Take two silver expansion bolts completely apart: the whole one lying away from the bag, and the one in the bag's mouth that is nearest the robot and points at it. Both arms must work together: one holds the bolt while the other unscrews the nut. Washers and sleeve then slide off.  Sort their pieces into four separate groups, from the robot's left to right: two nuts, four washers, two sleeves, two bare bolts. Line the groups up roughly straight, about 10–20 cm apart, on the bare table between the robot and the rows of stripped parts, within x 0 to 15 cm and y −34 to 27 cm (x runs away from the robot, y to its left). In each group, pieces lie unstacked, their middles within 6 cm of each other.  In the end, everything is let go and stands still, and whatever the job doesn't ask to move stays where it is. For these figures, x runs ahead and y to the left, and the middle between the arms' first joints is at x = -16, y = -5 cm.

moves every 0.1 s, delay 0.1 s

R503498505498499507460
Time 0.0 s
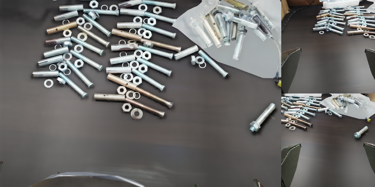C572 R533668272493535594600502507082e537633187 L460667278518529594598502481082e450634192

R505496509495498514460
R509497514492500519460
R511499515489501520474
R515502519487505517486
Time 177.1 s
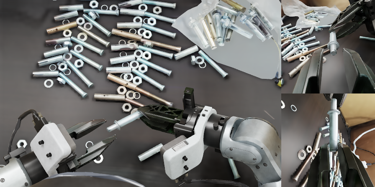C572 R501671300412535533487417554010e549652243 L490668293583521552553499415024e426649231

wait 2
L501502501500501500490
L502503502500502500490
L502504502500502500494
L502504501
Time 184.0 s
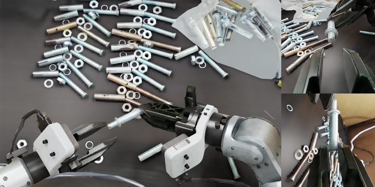C572 R501670301412533534489416553010e549652243 L490671292583525550552498415024e427649231

R499505497 L503487502504501496500
R499504498 L503488502503501496500
R499503498 L503488502503501496500
R499502499 L503489503503500497500
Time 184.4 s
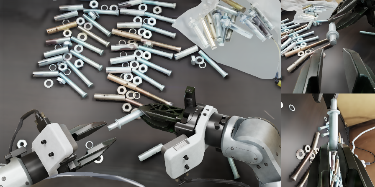C572 R501671301412535533488417554010e549652243 L490671292583524550552498414024e426649231

L502490502503500497500
L502493501
L501496501
hold
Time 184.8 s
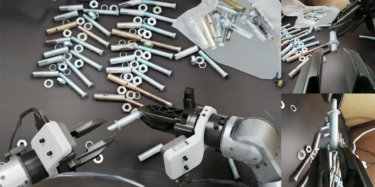C572 R501671300412535533487417554010e549652243 L490668293584521550552499414024e426649231

hold
hold
L501500500500500500490
L502501501500501500490
L503501501500501500494
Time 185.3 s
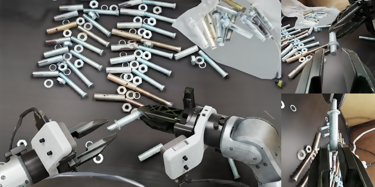C572 R501671300412535533487417554010e549652243 L491668293584520550552499414018e427649231

L503503501
L502505500
L502505500
L503505500
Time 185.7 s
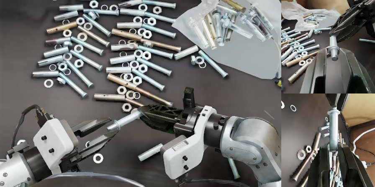C572 R501671300412535533487417554010e549652243 L492667294584519550551500414015e427649232

L503505501
L502505500
L501505499
L500505499
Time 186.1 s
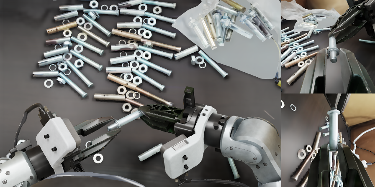C572 R501671301413535533487417554010e549652243 L492667294585519550551499414015e428650233

L500504499
L500504499
L500504499
L500503499
L500503500
hold
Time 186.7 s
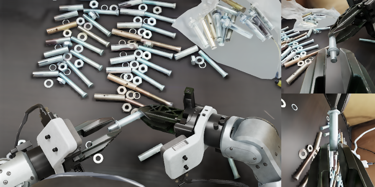C572 R501672301413536533486417555010e549652243 L493668294585519550551499414015e428650233

hold
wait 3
L497501498
L495502496
L495502497
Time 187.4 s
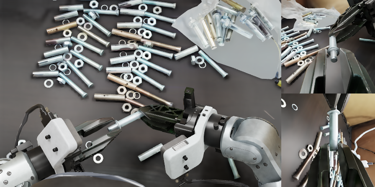C572 R501672300413536533486417555010e549652243 L492668294584519550551499414015e428650233

L496501499
R502503501 L499496501
R502504501 L501496503
R502504501 L504496504
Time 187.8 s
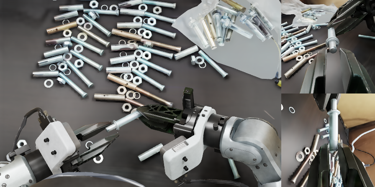C572 R500670300412534533488416553010e549652243 L492670293584521549551498414015e427650232

R502503500 L503497504
R501502499 L503496502
L502495501
L501494501
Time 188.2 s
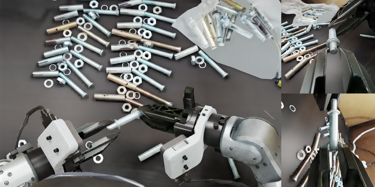C572 R501671301412535533488417554010e549652243 L492670294584522550551498414015e428650233

L501494501
L501494501
L501494501
L501495501
L501496501
L501496500
L501497500
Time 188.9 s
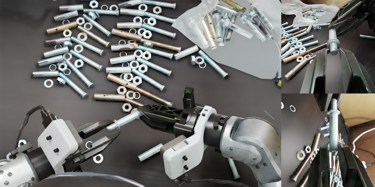C572 R501671300412535533487417554010e549652243 L492670294584522550551499414015e428650233

L501497500
hold
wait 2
L499497499
L498496498
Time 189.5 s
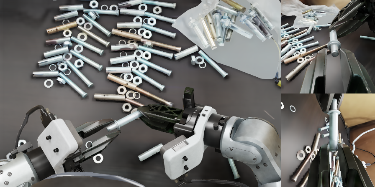C572 R501671300412534533487417554010e549652243 L492670294584521550551499414015e428650233

L498496498
R501502501 L499497499
L502498500
L504498501
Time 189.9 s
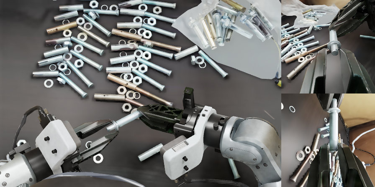C572 R501670300412534533488416553010e549652243 L492669294584522550551500414015e427650232

L504498501
L503498500
L502498500
L502498499
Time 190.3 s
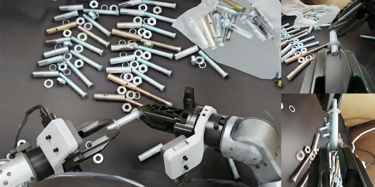C572 R501671301412534533488417554010e549652243 L492669294584522550551500414015e428650233

L502498499
L502498499
L502498499
L501498500
L501498500
hold
L499498499
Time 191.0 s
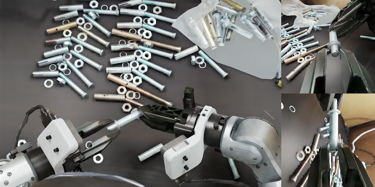C572 R501670300412534533488416553010e549652243 L492669294584522550551499414015e428650233

L496498497
L495497497501500500510
L494497497501500500510
R500498501 L495502499499499502506
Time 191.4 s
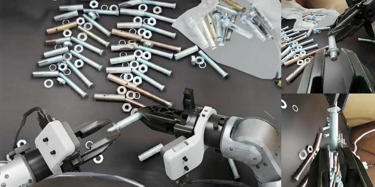C572 R501672300413537532486418555010e549652243 L492666293585517549550500414021e427649232

R498494500502500502491 L491513501496498505500
R498495500 L493512501497498505500
R498495500 L493513501496498505500
R499497500 L493513502496497505500
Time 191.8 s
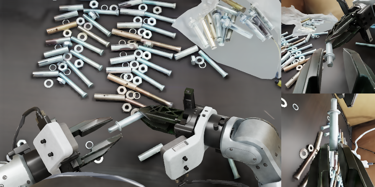C572 R501672300413536533486417555010e549652243 L493665292586515549549500413024e427649232

R499498500 L493513502496498505500
L494510502498498504500
L496507501
L497505500
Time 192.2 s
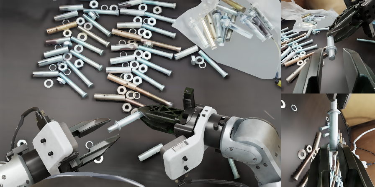C572 R501671300413536533486417554010e549652243 L491667293585519549550499414024e427649232

L498503500
hold
hold
hold
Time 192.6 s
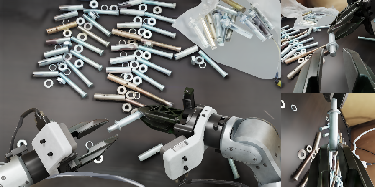C572 R501671300413536533487417554010e549652243 L491668293584520550551499414024e427649231

hold
hold
L500501501500499499490
L501502501500499499490
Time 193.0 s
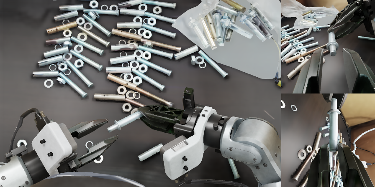C572 R501671300413536533487417554010e549652243 L491668293584521550551500414023e427649231

L502502502500499499493
L504501501
L505500501
L505500501
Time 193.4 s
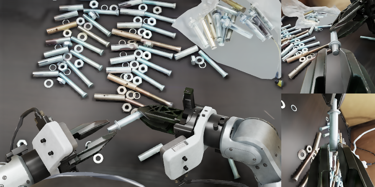C572 R501671300413536533487417554010e549652243 L491668293584520551552500415015e427649231

L505501501
L505501501
L504501500
L503501499
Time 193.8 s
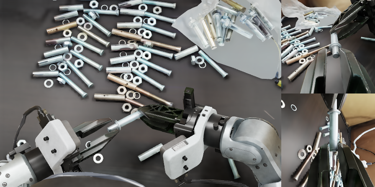C572 R501671301413536533487417554010e549652243 L492669294584520551552500415015e428650232

L503501499
L503500499
L503500499
L502500499
L502500499
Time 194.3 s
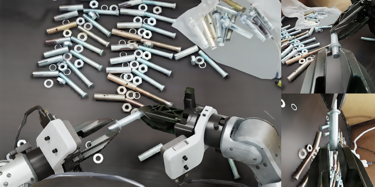C572 R501671301413536533487417555010e549652243 L492669294583520551553500415015e428650232

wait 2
L499499497
L497498495
L497498495
L498498497
R501500502 L499498499
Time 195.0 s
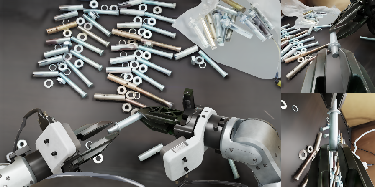C572 R501671300412536532486417554010e549652243 L492669293583520551552499415014e428650231

R501501502 L501499501
L503499502
L503500502
L503500500
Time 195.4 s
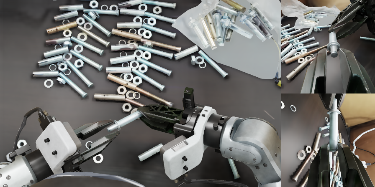C572 R501671300412535533487417554010e549652243 L492669294583520551553499415014e428650232

L502499499
L502499499
hold
L502499500
L501499500
L501499500
hold
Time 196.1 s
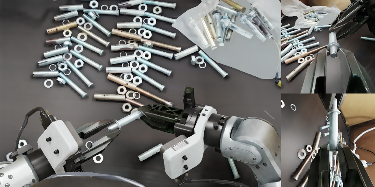C572 R501671301413536533487417554010e549652243 L492669294583521552553499415014e428650232

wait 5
L500499499
hold
L500499499500500500493
L500499499500500500493
L500499499500500500495
hold
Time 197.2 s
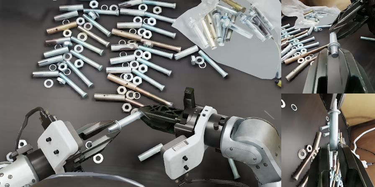C572 R501671300413536533487417554010e549652243 L492669294583521551553499415012e428650232

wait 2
L498499498500500500504
L497498498
L495498497
L495498498
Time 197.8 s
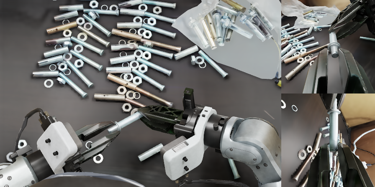C572 R501671300412536532486417554010e549652243 L492669293583520551553499415012e428650232

L496498499
L497499499
L498499500
L498499500
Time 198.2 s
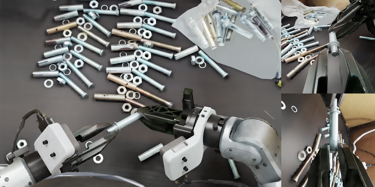C572 R501671300412535532486417554010e549652243 L491669293583520551553499415012e427649231

hold
hold
L498500500
L497500501
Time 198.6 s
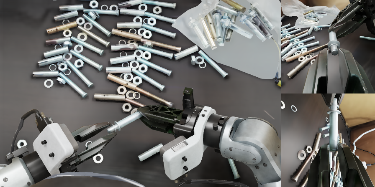C572 R501671300412535533487417554010e549652243 L491669293583520551553499415012e427649231

L495499500
L493499499
L494499499
L493499500
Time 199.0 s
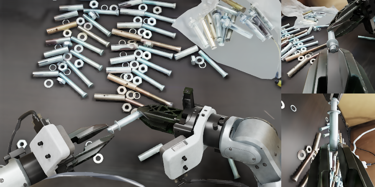C572 R500671300412535533487417554010e549652243 L490668292584520550552499414012e426648230

L492500499
R502501500 L492500500
R502500500 L495501501
L496503504
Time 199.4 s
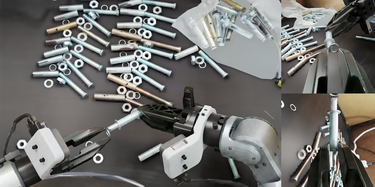C572 R501671301413536533487417555010e549652243 L489667291585519550551499414012e425647229

L496504503
L496504503499498502500
L496504503499498502500
L496504503
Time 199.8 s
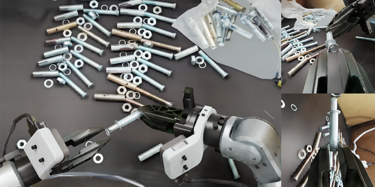C572 R501671301413536533487417554010e549652243 L489667291585519550551499414012e425647229

L497503503
L498502502
L499502501
hold
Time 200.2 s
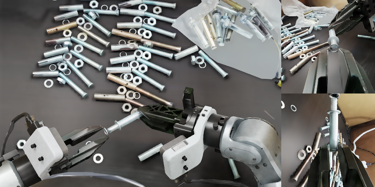C572 R501671300413536533487417554010e549652243 L488668291584520551552499414012e425647229

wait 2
L492502496500500502500
L484504492498500504500
L479513493495500510500
L480521496492500514500
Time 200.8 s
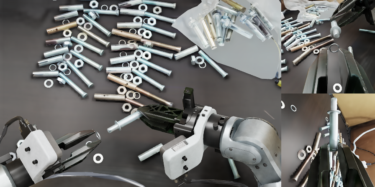C572 R501671300413535533487417554010e549652243 L484670290582526551553499415012e423645228

L480529497490500518500
L480531496489499518500
L486522497492499513500
L489518497493499510500
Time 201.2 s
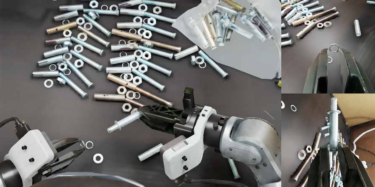C572 R501671300413535533487417554010e549652243 L477679288575547547553500415012e420641229

L492517497494500509500
L492517497494500509500
L493515497495500507500
L493512497496500506500
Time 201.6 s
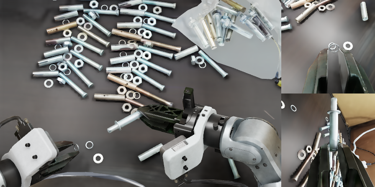C572 R501671300413535533487417554010e549652243 L474684288570557543553499415012e420640231

L495511499497500505500
L497510499498500504500
L498511499498500504500
L499511499498500504500
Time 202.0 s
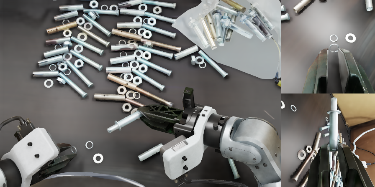C572 R501671300413535533487417554010e549652243 L473687287567562541553499415012e420640232

L499509499499500503500
L499507499
L499504499
hold
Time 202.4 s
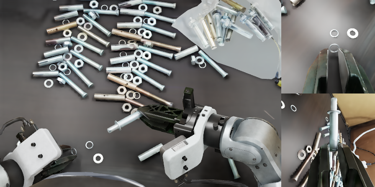C572 R501671300413535533487417554010e549652243 L473690287565564540554499416012e420641233

hold
hold
L501501500500501500514
L500501500500501500508
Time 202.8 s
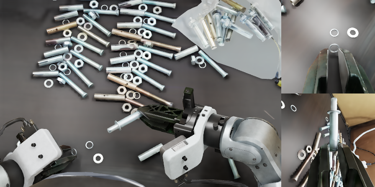C572 R501671300413535533487417554010e549652243 L473690287565564541554499416013e420641233

hold
hold
hold
hold
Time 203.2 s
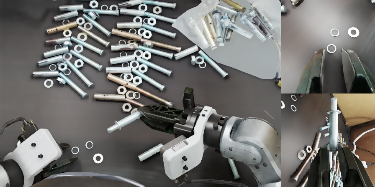C572 R501671300413535533487417554010e549652243 L473690287565564540553499415020e420641233

L501482499501500498506
L502465498502500496506
L509458501506500490500
L516462505510500484500
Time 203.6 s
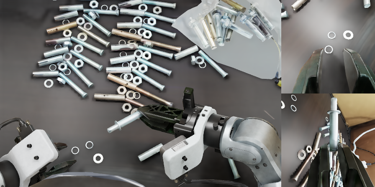C572 R501671300413535533487417554010e549652243 L473685286567563540552499415025e419639232

L520468507512500480500
L520470506512501480500
L518473506512500482500
L518474505512500482500
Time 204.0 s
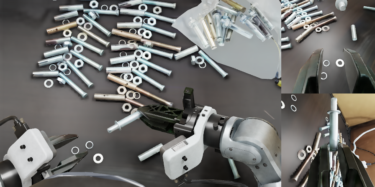C572 R501671300413535533487417554010e549652243 L479674288578541547553498415025e420640228

L518481504509501486500
L516488504506501490500
L513493504504501494500
L509497501502501497500
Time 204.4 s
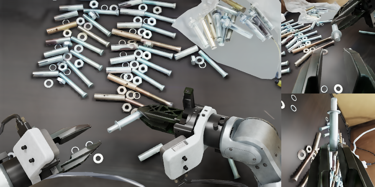C572 R501671300413535533487417554010e549652243 L485667290583523551552499415025e424645228

L507500501
L507501502
L508502504
L508503504
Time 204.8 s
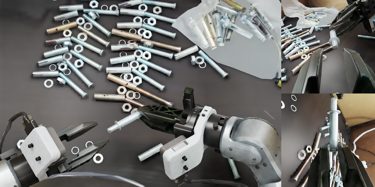C572 R501671300413535533487417554010e549652243 L488667291584520550551500414025e425647229

L508503503
L506503502
L503502500
hold
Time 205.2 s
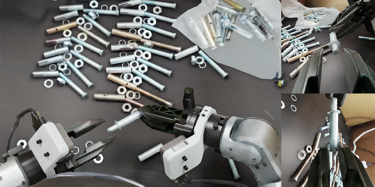C572 R501671300413535533487417554010e549652243 L490667293584520550551500414025e426648231

hold
hold
L504501501499498500500
L507501502499496500500
L507499501500497499500
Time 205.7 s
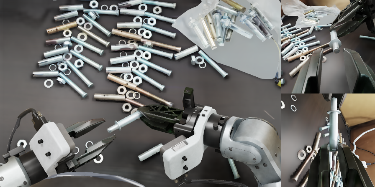C572 R501671300413535533487417554010e549652243 L490668293583521552553499415025e427649231

L505498501
L504499501
L505499502
L505501502
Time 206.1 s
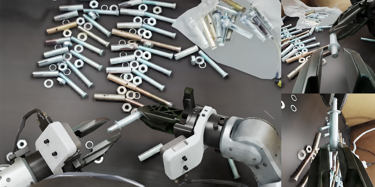C572 R501671300413535533487417554010e549652243 L492668293582520553554499416025e428650231

L503501502500500501485
L502501501500500501485
L501500500500500500490
L501500500500500500494
